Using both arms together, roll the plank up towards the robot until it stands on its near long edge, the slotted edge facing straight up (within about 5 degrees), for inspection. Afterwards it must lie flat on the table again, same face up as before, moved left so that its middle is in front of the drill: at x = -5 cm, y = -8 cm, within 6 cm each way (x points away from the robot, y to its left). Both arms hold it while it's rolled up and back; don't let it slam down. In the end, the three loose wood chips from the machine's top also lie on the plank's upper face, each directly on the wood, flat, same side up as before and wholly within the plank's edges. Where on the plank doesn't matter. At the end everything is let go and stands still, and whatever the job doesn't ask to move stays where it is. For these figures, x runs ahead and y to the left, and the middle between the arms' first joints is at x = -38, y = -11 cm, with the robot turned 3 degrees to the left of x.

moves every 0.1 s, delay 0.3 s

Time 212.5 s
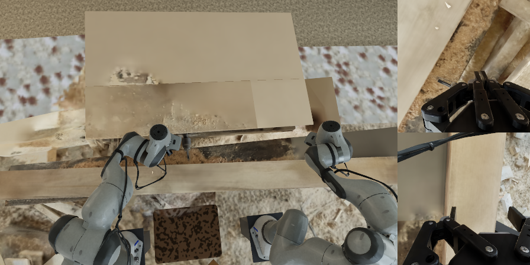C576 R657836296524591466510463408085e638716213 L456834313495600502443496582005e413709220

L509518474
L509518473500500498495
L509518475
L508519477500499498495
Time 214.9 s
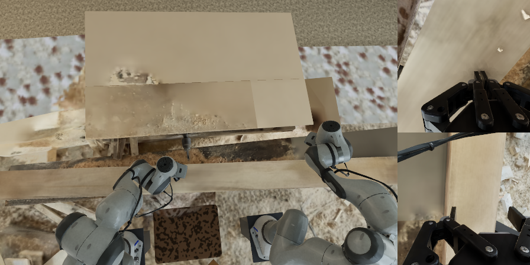C576 R657836296524591466510463408085e638716213 L464859287500600500443500582005e416710221

L501500501500500500507
hold
hold
hold
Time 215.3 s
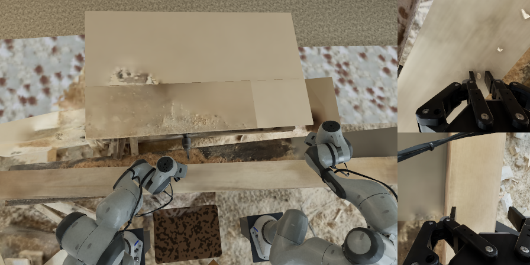C576 R657836296524591466510463408085e638716213 L464859287500600500443500582022e417710221

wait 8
L500496500
L500493500
L497474497500498500508
L495459495500496500508
L490450491500493500521
L487454488500491500515
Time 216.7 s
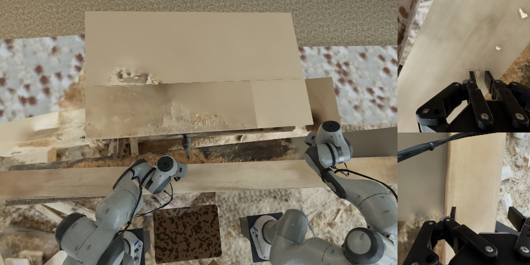C576 R657836296524591466510463408085e638716213 L464857287500600500442500582022e416709218

L484459486500489499533
L483458485500487499525
L482457484500486500540
L481458485499486500537
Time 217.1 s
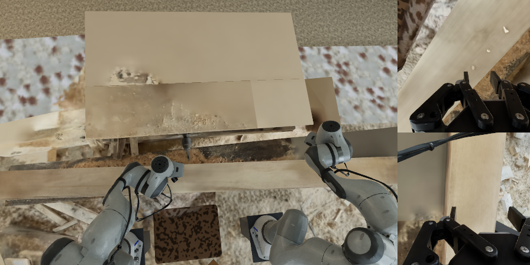C576 R657836296524591466510463408085e638716213 L459836284500600501432499573044e411704198

L489476491499492500529
L496494496500498500521
L501506500500500500512
L500503501
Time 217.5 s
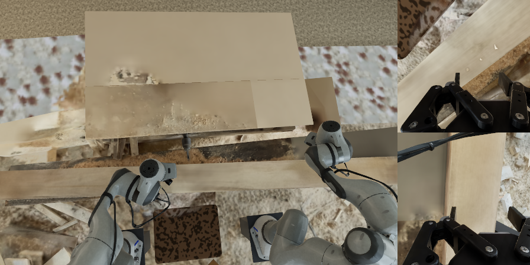C576 R657836296524591466510463408085e638716213 L453821279500600500421500561071e406703182

hold
hold
hold
hold
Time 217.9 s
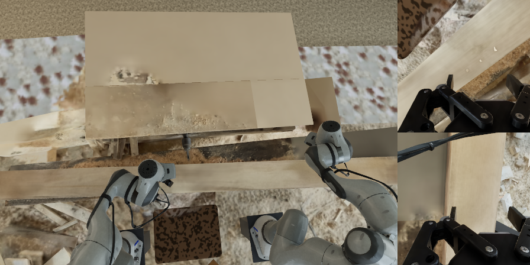C576 R657836296524591466510463408085e638716213 L453821278500600500420500561087e406704181

hold
hold
hold
hold
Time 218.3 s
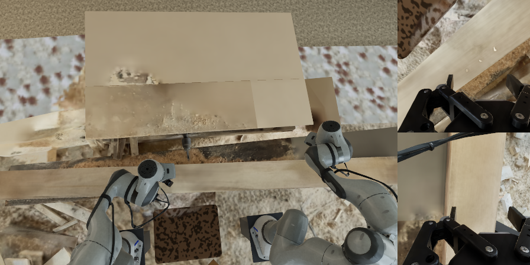C576 R657836296524591466510463408085e638716213 L453821278500600500420500561087e406704181

hold
hold
hold
hold
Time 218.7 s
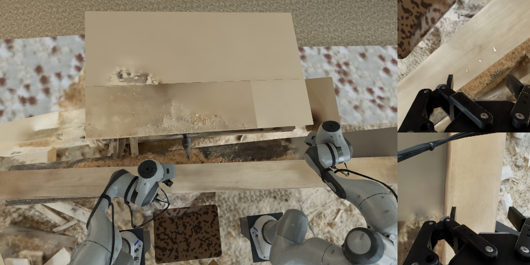C576 R657836296524591466510463408085e638716213 L453821278500600500420500561087e406704181

hold
hold
hold
hold
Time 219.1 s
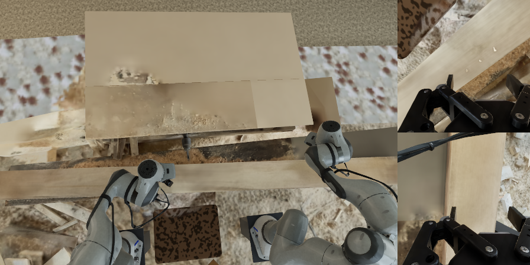C576 R657836296524591466510463408085e638716213 L453821278500600500420500561087e406704181

done
